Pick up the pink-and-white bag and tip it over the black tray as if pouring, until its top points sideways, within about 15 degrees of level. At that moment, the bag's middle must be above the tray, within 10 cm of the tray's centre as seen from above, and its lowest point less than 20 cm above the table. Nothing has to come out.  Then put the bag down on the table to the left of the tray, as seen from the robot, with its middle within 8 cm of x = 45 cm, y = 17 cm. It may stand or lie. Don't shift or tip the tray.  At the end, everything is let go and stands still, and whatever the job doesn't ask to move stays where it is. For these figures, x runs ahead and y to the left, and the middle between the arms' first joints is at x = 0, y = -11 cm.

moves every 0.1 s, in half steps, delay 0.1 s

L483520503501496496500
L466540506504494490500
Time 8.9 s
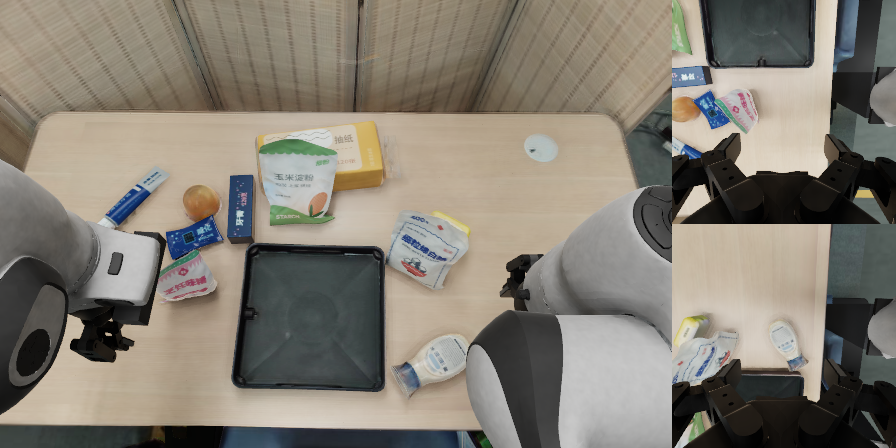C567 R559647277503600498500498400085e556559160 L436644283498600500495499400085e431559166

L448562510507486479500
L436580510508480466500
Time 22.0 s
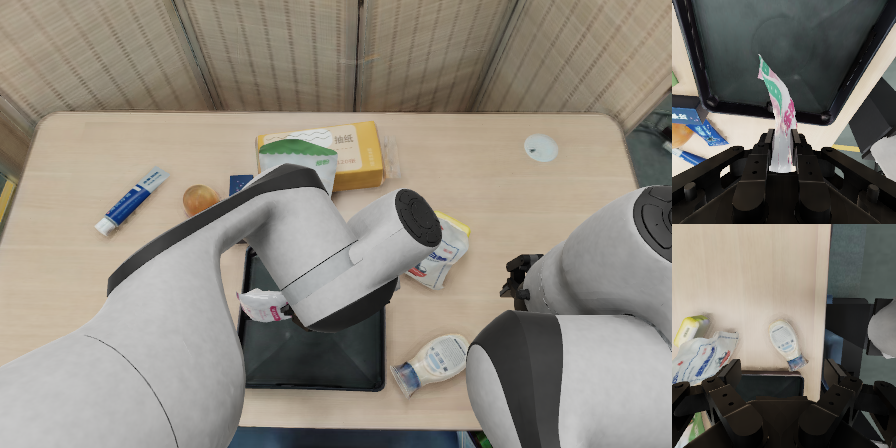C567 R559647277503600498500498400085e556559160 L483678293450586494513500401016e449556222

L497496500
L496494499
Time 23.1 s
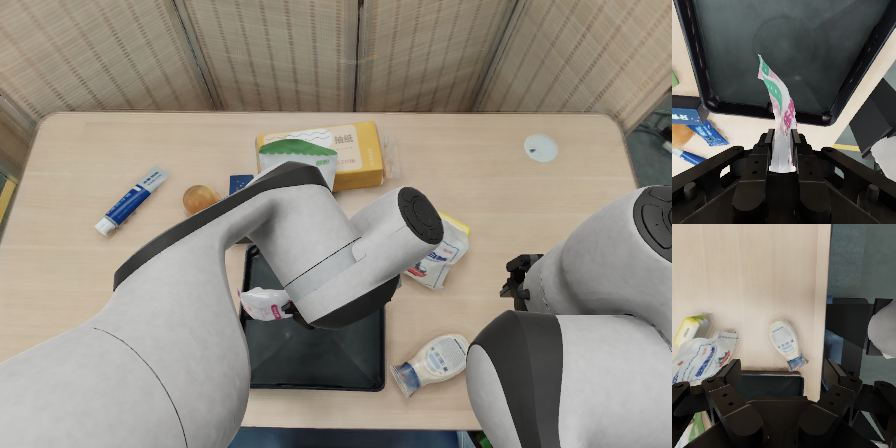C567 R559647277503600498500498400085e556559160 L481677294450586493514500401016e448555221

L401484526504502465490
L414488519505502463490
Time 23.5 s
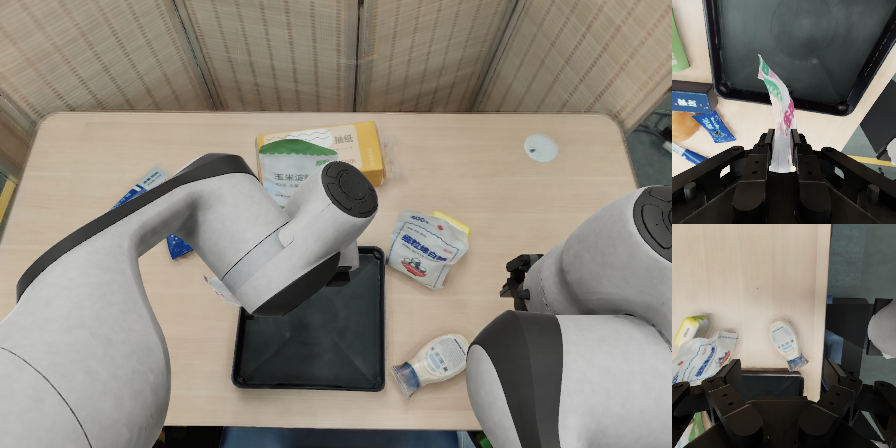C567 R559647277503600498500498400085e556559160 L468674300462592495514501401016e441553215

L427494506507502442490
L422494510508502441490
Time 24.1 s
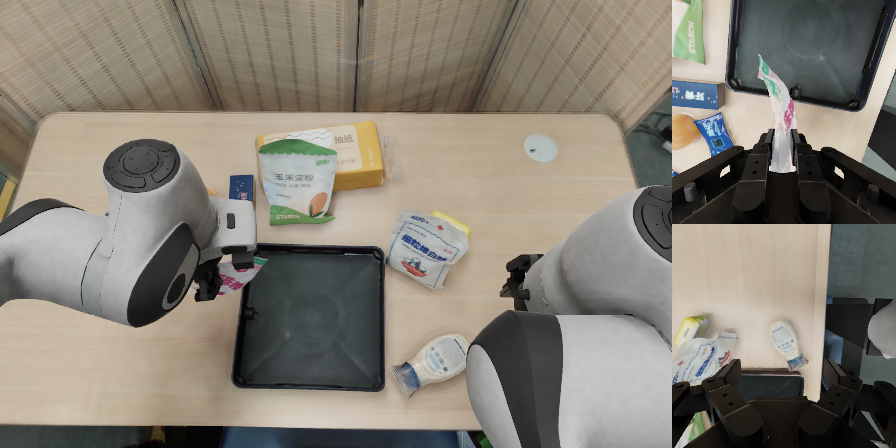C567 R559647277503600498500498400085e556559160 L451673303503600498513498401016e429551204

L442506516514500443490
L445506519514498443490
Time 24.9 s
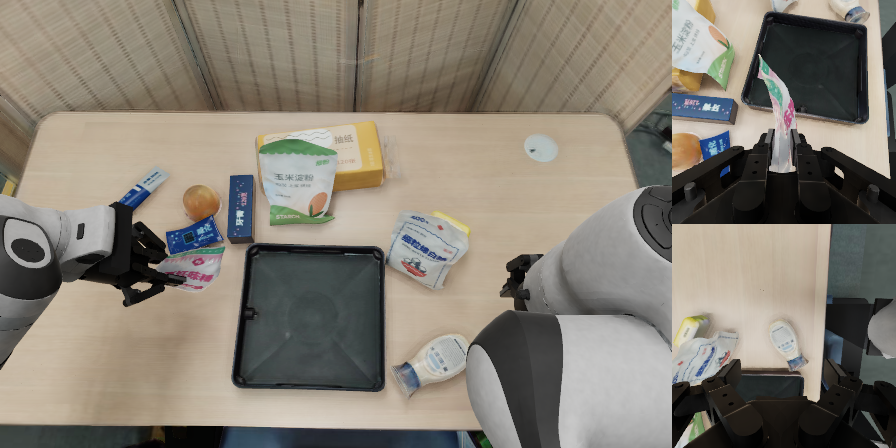C567 R559647277503600498500498400085e556559160 L437674304562578508513500401016e422552209

L455544540507500453490
L452552540507498453490
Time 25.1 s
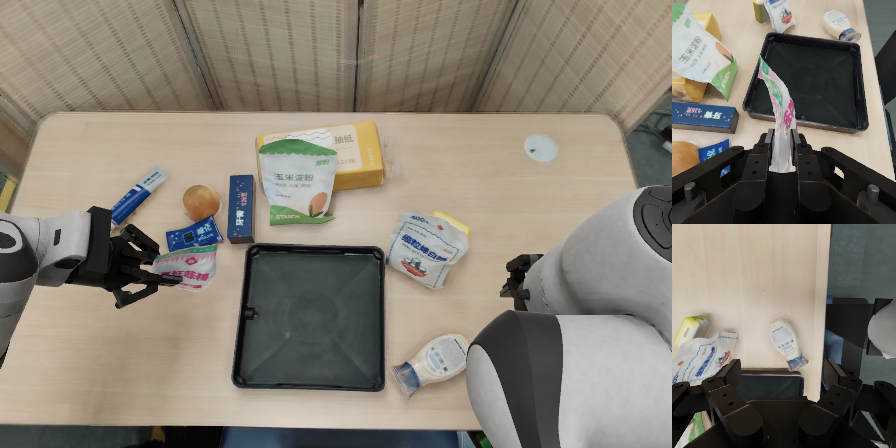C567 R559647277503600498500498400085e556559160 L436675305570571509512500401016e424553215

L448568539507498456490
L444582537507498456490
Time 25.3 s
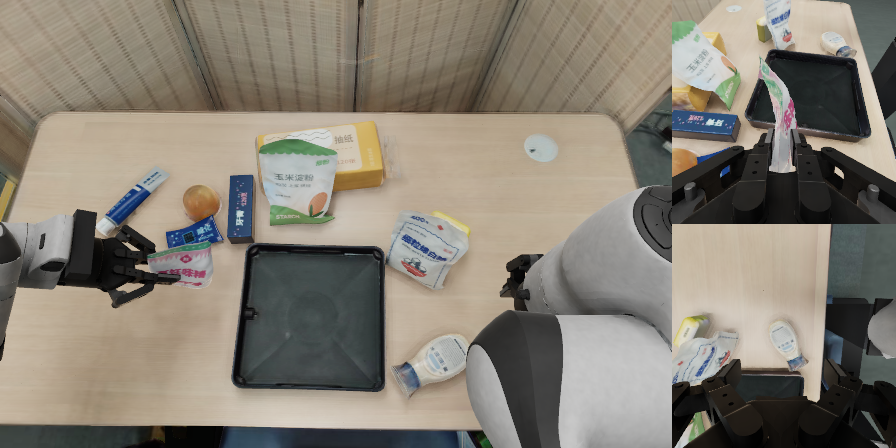C567 R559647277503600498500498400085e556559160 L434677306579560510512500401016e427556226

L448576533505498472490e508578660
L458580529503498486490e498570624
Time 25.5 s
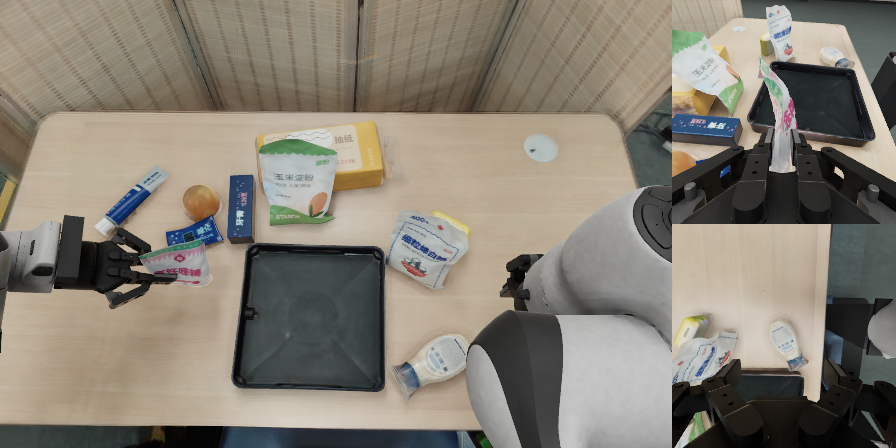C567 R559647277503600498500498400085e556559160 L431681307585552510512499401016e428560237

L472574528
L483558528
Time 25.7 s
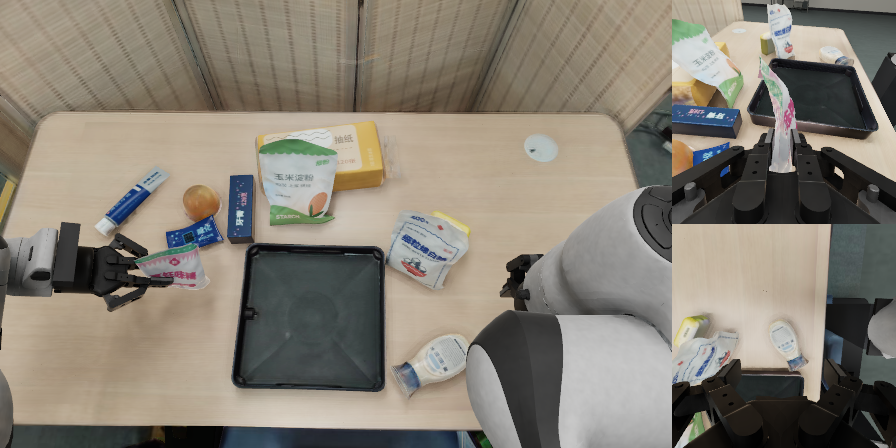C567 R559647277503600498500498400085e556559160 L429687307586551509512498401016e428564244

L486548526
L483542523504496499490
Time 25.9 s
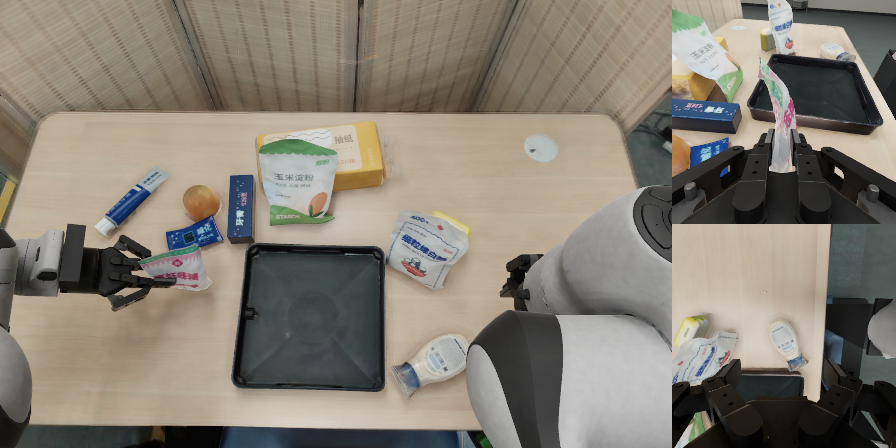C567 R559647277503600498500498400085e556559160 L429690308586551509511498401016e429566247

L480540520504496499490
L480538517504496499490
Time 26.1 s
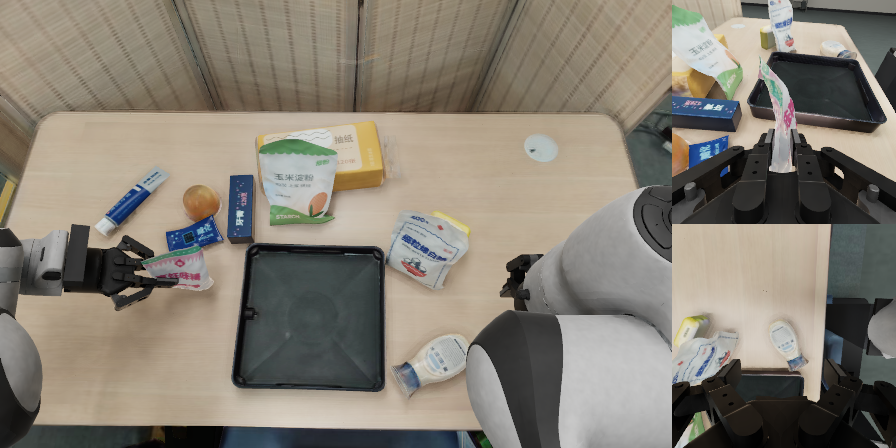C567 R559647277503600498500498400085e556559160 L429692309586551508511498401016e429568249

L480538517504496499490
L480538517504496499490
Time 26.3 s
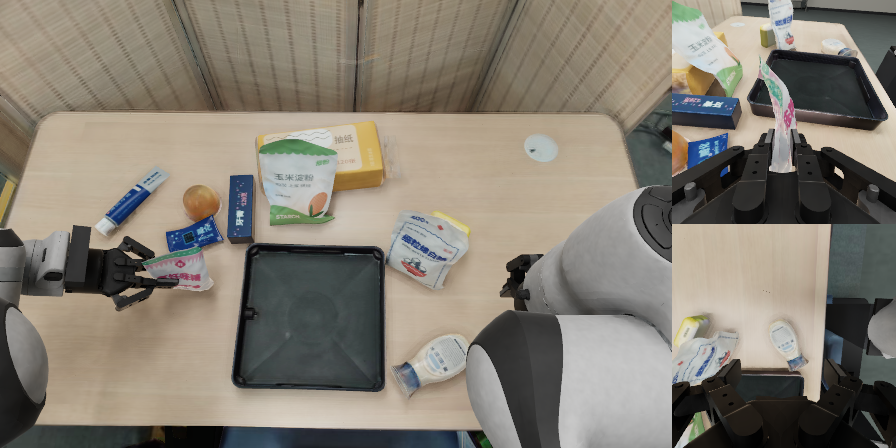C567 R559647277503600498500498400085e556559160 L429693309586551508511498401016e429568250

L482538519504496499490
L483532517506496497490
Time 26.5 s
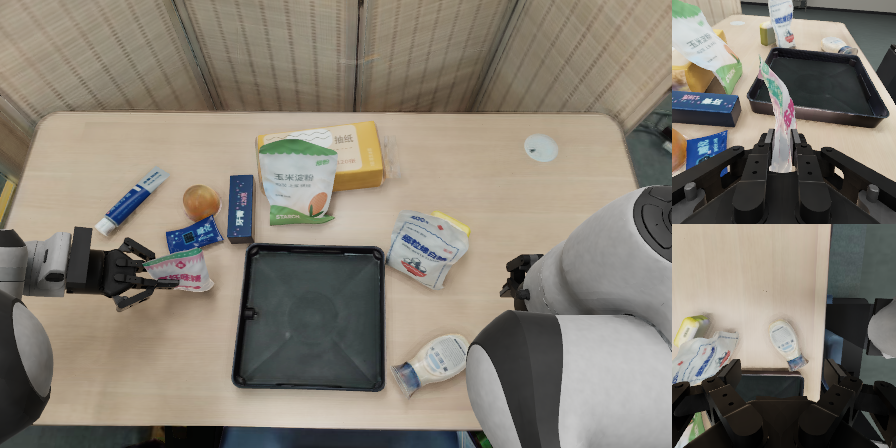C567 R559647277503600498500498400085e556559160 L428694309586551508511498401016e429569251

L483528517506494497490
L483522517504494499490
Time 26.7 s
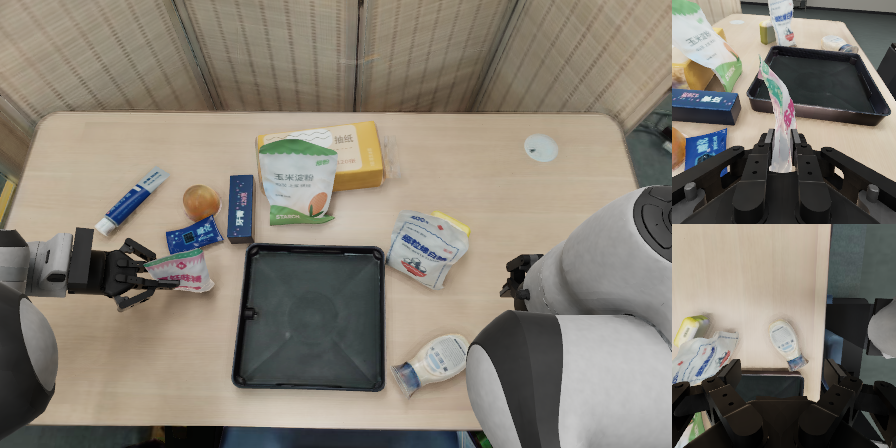C567 R559647277503600498500498400085e556559160 L428695309586551508511498401016e429570252

L485518516504494499490
L485516516506496500490
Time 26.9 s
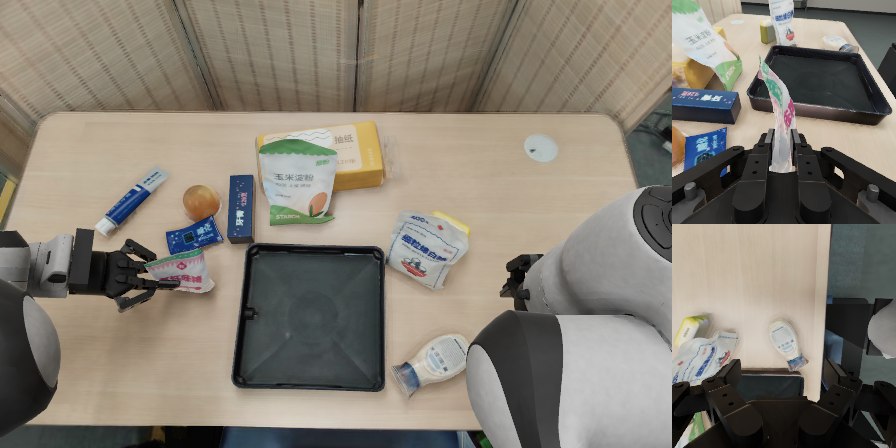C567 R559647277503600498500498400085e556559160 L428696309586551509511498401016e429570253

L485516516506496500490
L485516513
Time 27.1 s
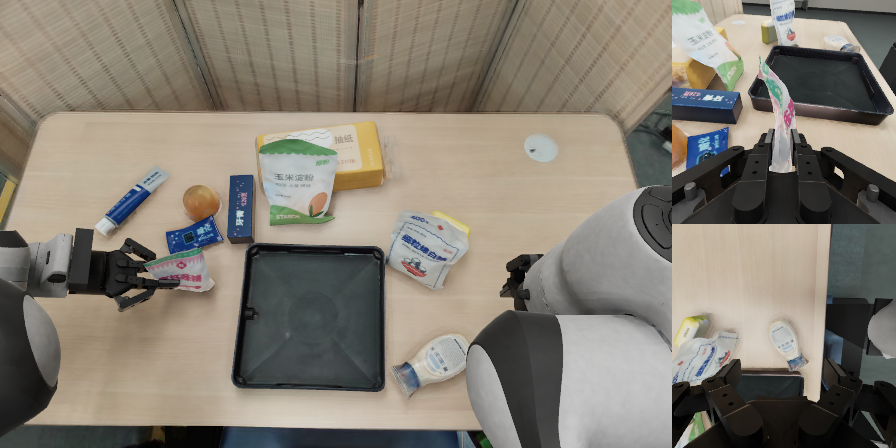C567 R559647277503600498500498400085e556559160 L427696310586551510512499401016e428571253

L489514509
L496510504
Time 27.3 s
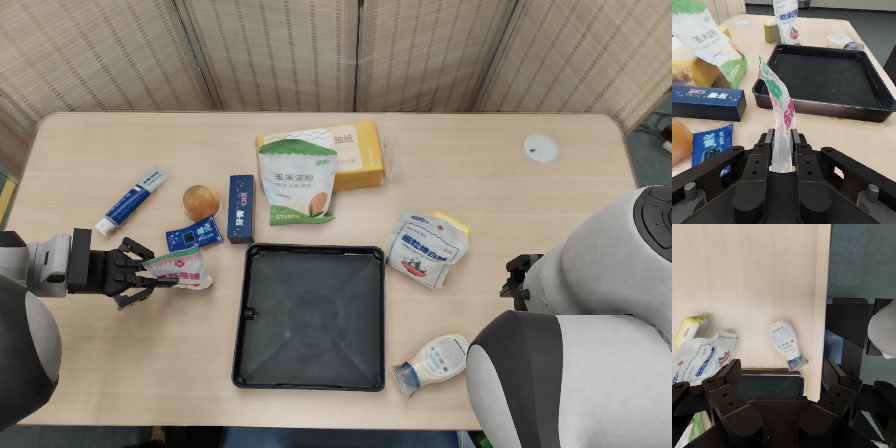C567 R559647277503600498500498400085e556559160 L426697311586551511513500401016e428572254

L500504503
hold
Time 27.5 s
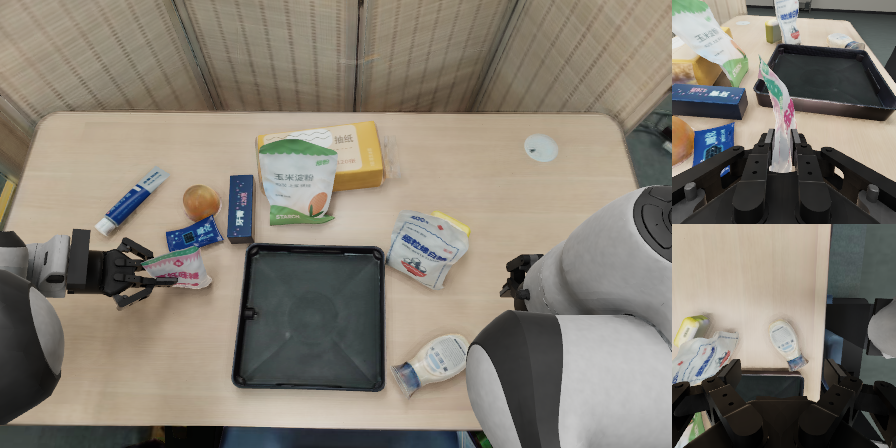C567 R559647277503600498500498400085e556559160 L426697311586550511513500401016e428572255

hold
hold
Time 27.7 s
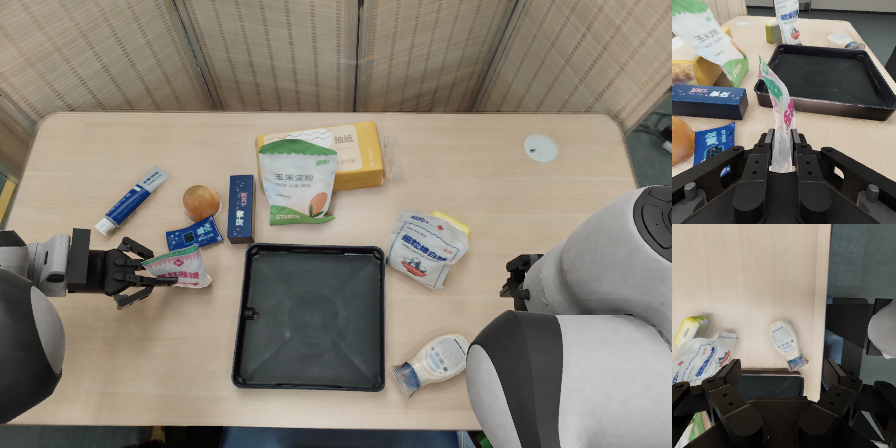C567 R559647277503600498500498400085e556559160 L426698311586550511513500401016e428572255

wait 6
L500502497499498501540
L500502497499498501540
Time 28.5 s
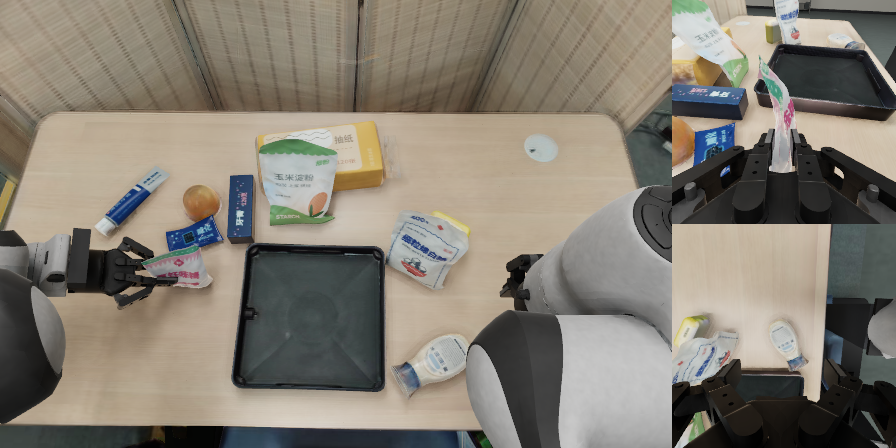C567 R559647277503600498500498400085e556559160 L426698311586550511513500401016e428572255

L500502497499498501540
L503500497500500500540
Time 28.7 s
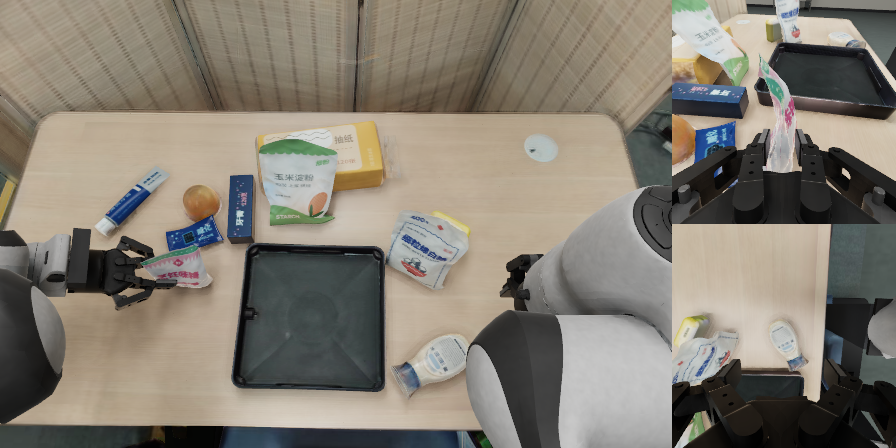C567 R559647277503600498500498400085e556559160 L426698311585551511513500401046e428572255

L506498497499500499540
L506496497500500497532
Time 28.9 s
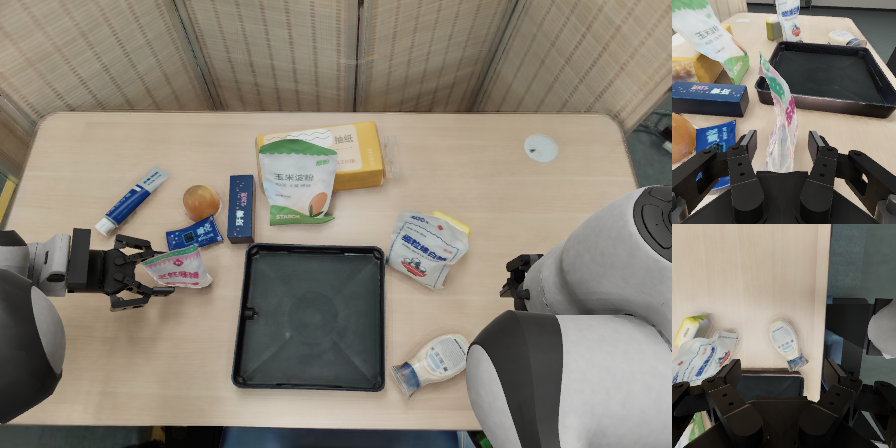C567 R559647277503600498500498400085e556559160 L426698311585551511513500401066e428572255

L486484494499500499519
L466472492499500499506
